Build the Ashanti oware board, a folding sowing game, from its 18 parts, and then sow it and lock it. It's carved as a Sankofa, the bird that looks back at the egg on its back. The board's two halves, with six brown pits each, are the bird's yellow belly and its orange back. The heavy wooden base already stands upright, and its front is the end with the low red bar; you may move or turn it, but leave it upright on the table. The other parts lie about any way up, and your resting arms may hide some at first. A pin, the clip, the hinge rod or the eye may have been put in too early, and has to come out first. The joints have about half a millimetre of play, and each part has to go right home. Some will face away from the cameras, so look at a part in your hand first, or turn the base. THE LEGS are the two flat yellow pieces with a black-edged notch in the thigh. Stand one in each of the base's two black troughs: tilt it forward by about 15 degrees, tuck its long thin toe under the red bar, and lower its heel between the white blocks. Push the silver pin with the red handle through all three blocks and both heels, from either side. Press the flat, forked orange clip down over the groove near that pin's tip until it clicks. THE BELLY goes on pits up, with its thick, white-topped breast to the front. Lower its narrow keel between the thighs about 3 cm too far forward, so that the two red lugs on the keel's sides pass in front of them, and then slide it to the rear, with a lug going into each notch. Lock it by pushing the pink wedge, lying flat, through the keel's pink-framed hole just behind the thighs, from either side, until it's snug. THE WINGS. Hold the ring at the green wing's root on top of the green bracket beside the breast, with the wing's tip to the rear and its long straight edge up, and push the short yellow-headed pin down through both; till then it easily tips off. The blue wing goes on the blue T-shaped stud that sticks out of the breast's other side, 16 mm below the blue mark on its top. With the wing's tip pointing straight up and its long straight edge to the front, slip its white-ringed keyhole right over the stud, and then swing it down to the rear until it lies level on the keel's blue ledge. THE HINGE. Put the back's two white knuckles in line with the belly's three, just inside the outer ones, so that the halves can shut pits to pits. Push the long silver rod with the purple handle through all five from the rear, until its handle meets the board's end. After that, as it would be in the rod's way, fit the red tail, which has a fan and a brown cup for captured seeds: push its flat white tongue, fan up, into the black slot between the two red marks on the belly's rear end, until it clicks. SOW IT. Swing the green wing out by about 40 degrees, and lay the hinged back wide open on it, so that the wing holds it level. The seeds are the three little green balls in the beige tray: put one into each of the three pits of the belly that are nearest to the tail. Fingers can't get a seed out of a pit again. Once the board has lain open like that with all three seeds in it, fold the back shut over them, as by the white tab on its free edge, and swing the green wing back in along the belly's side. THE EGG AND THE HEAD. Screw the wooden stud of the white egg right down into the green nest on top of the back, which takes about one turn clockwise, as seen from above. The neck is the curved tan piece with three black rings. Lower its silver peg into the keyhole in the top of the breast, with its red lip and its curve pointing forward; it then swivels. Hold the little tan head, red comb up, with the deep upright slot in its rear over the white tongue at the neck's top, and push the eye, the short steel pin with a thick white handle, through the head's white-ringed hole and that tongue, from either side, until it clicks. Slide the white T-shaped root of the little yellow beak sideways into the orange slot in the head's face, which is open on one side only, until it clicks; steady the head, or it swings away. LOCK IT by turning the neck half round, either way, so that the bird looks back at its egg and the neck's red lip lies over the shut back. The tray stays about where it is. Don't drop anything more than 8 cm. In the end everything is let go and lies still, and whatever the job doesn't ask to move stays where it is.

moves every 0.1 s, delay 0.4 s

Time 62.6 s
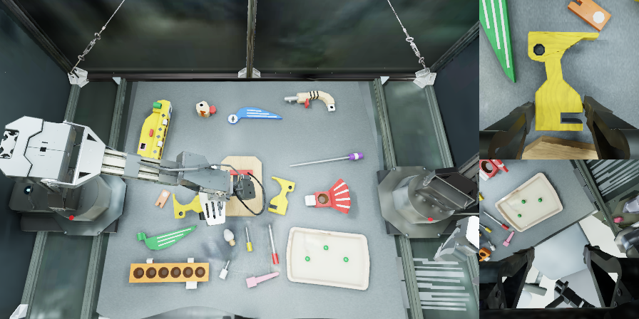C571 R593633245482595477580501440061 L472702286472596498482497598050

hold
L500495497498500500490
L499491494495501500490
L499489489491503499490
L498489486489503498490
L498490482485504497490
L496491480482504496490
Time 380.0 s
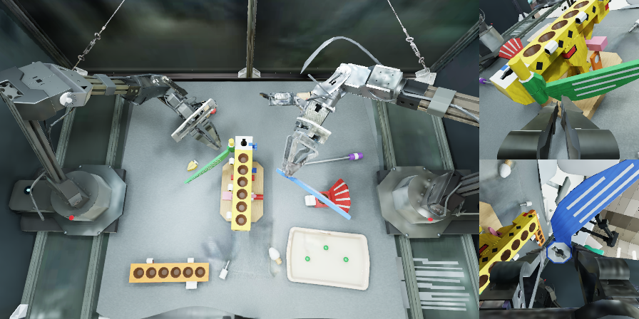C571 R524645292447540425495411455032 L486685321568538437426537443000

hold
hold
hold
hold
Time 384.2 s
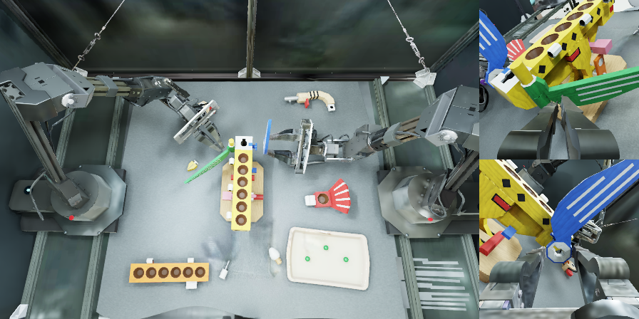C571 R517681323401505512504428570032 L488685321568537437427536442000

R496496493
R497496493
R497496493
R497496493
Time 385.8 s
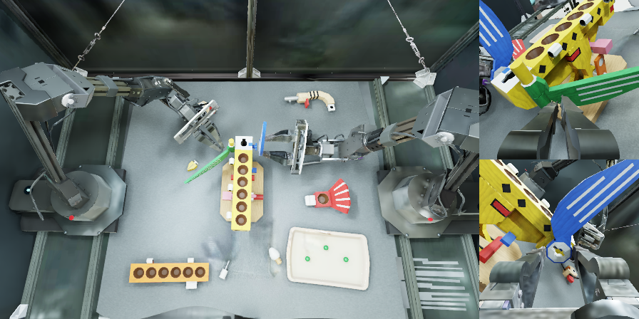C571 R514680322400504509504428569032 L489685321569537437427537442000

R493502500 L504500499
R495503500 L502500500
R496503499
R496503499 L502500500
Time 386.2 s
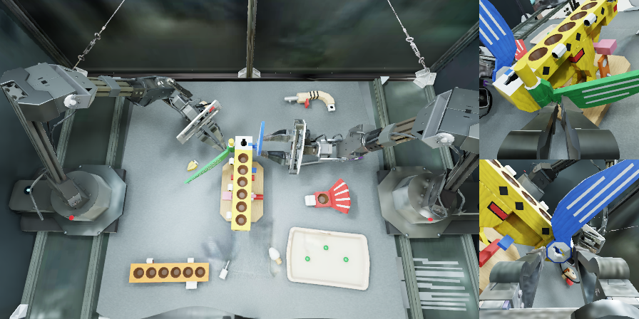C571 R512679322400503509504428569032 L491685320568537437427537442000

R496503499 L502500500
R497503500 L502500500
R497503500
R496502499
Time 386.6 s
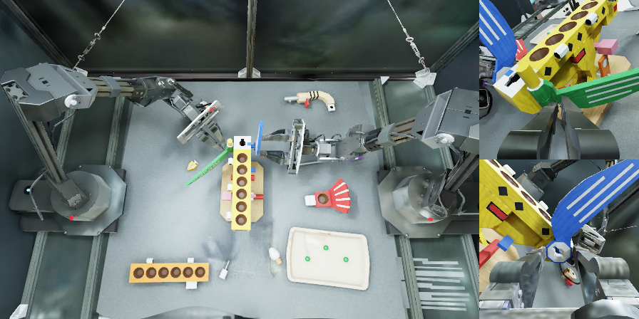C571 R512679322400504509504428569032 L491685320568537437427536442000

R496502499
R497503500
R497503500
R496503499
R496503499
R497503500
R500502498
R503502495500498499490
R502500495
R502499496
R500499495
R498498495
R498498494
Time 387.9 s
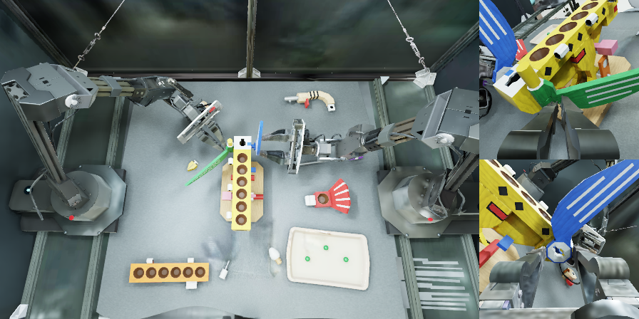C571 R512679322400504509503428569032 L491685320568537437427536442000

R497498492
R498500493
R498501494
R498501494
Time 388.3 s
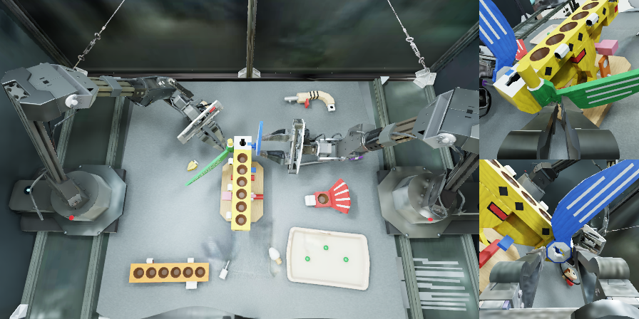C571 R512679322400504508503428569032 L491685320568537437427536442000

R498503494
R498504495
R498504495
R498505496
R498506496
R498506497
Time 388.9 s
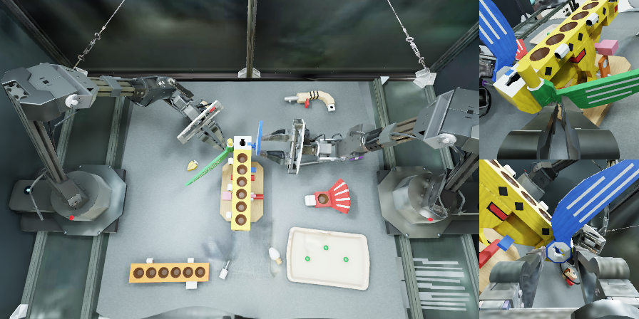C571 R512679322400504509503428570032 L491685320568537437427536442000

R498506496
R498504496
R498504496
R498503496
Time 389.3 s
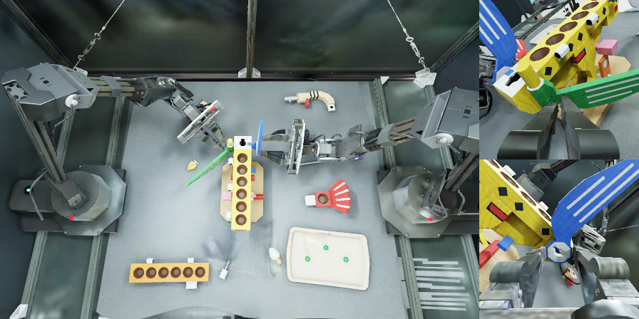C571 R512679322400503509504428570032 L491685320568537437427536442000

R497501497
R498500497
R497499496
R498499496
R498497496
R498498497
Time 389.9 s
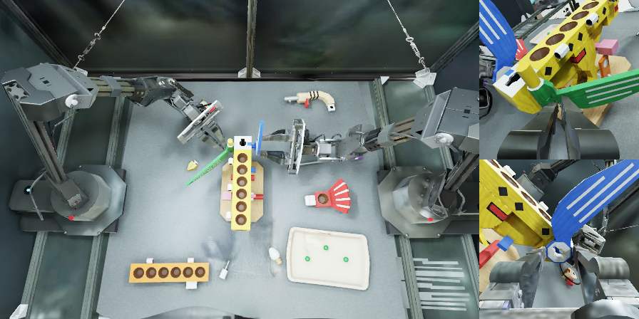C571 R512679322400504509503428570032 L491685320568537437427536442000

R498500497
R498501498
R498502498
R498502498
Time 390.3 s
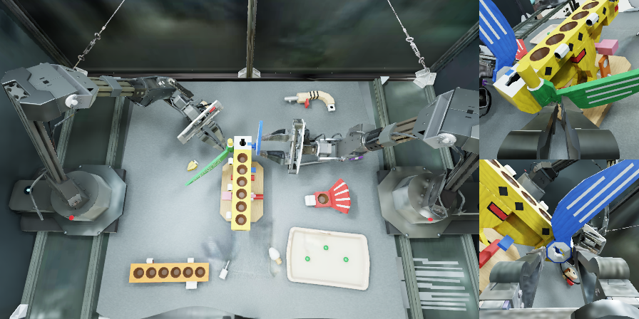C571 R512679322400505509503428570032 L491685320568537437427536442000

R498504499
R498504499
R497505500
R498505500
R498505500
R498504500
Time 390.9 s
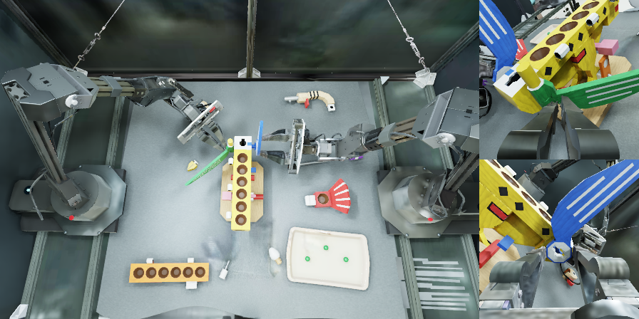C571 R512679322400504508503428570032 L491685320568537437427536442000

R498503500
R498502500
R498500501
R498499500
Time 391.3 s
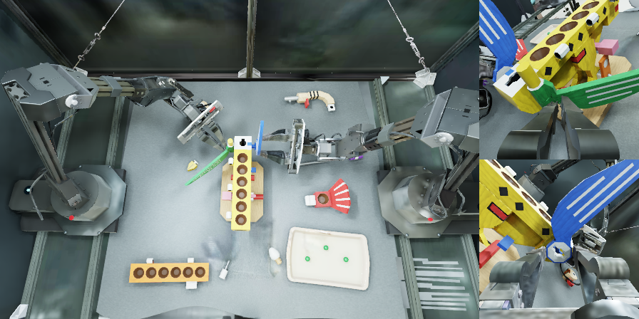C571 R512679322400503508503428570032 L491685320568537437427536442000

R497498499
R498497500
R498496499
R497498498
R496500497
R496501497
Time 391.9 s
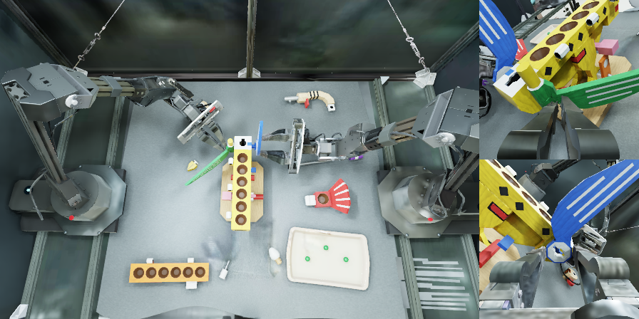C571 R512679322400505508502428570032 L491685320568537437427536442000

R495502496
R494502496
R492501496
R493501496
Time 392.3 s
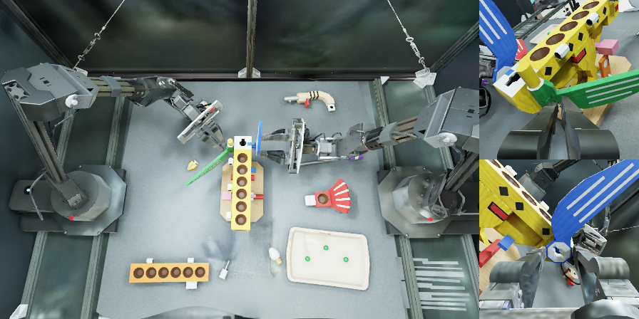C571 R512679322400505508502428570032 L491685320568537437427536442000

R493501496
R493501496
R493501496
R493501496
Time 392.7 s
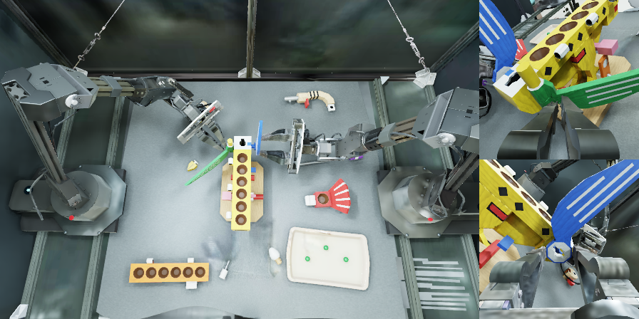C571 R512679322400504508503429570032 L491685320568537437427536442000

R493501496
R493501496
R493501496
R493501496
R493501496
R493501496
R493501496
R493501496
R494502496
R498503501
R503505507
R503506507
R501507505
R499504504
R497504502
R497503502
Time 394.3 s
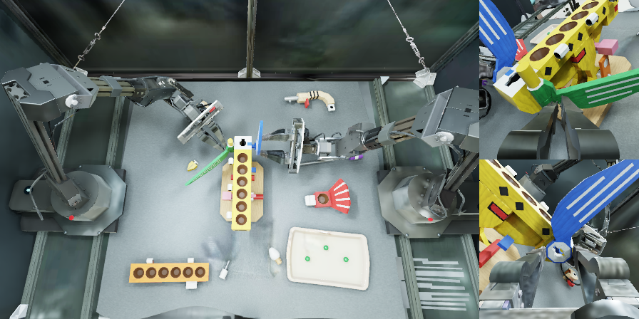C571 R513680322400504507502428570032 L491685321568537437427536442000

R496503500
R496502500
R497501500
R497499499
R497499498
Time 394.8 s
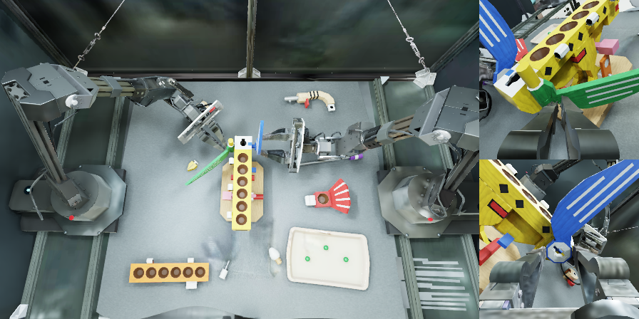C571 R512680322400504507502428570032 L491685320568537437427536442000

R497497498
R497498498
R498496497
R498495496
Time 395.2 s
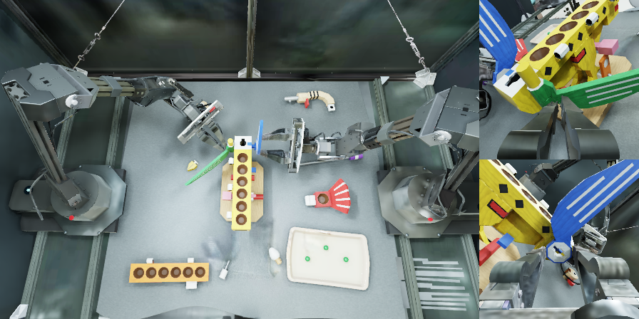C571 R512680322400504507502428570032 L491685320568537437427536442000

R497495497
R498496496
R498497497
R497498496
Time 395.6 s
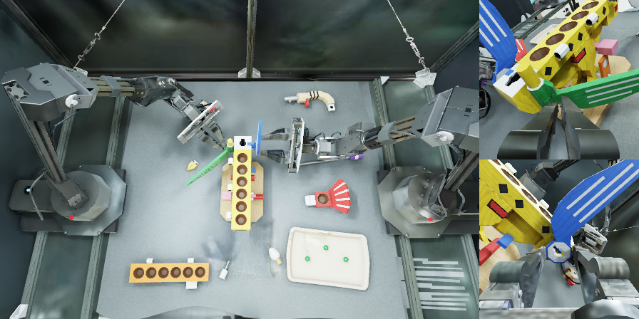C571 R512680322400505508502428569032 L491685320568537437427536442000

R498500497
R498500497
R498502497
R498504497
R498504496
R497504497
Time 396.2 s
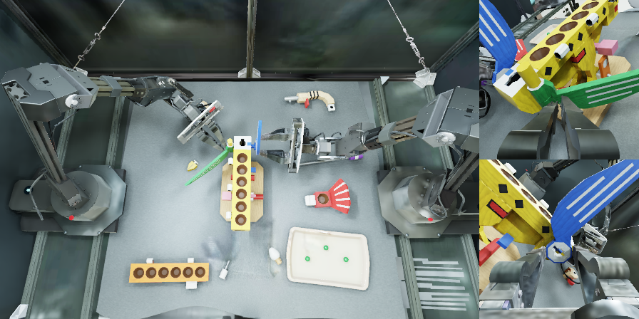C571 R512680322400505508502428570032 L491685320568537436427536442000

R497503496
R498503496
R498502495
R498501494
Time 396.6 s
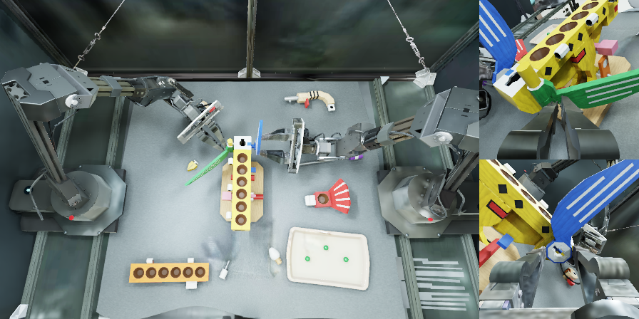C571 R512680322400504508503429570032 L491685320568537437427536442000

R497499494
R498498494
R498498493
R497496493
R498497492
R497497492
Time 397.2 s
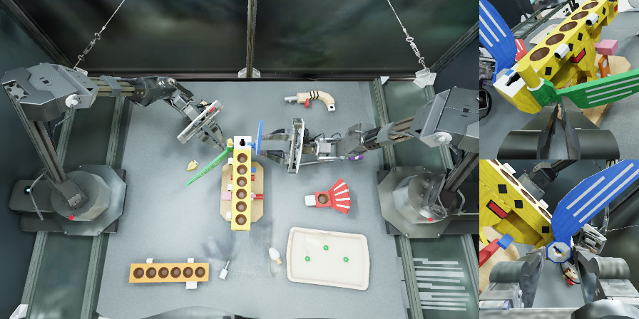C571 R512680322400504508503429570032 L491685320568537437427535442000

R497499492
R498499492
R498500492
R497501493
